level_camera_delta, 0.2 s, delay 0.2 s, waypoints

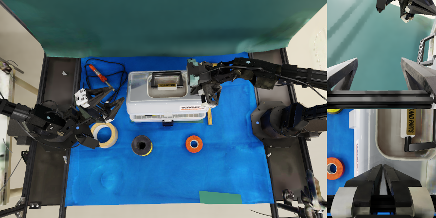R 103 692 254, -49 87 -4, -6 1 100, 0. L -156 599 213, 87 -23 44, 34 93 -17, 61. Camera 890, -1 96 27, 100 1 0

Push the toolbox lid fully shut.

R500528474499498499500 L504506496501501503501
